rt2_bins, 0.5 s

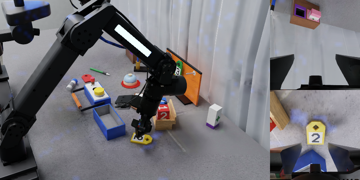R 369 -252 43, -18 19 -97, -68 -73 -1, 57. L 498 300 278, 77 27 -58, -33 95 1, 82. Camera 23 -833 611, 41 74 -53, 87 -49 0

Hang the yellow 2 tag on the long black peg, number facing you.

0 126 129 119 128 128 128 80 128 128 128 128 128 128 0
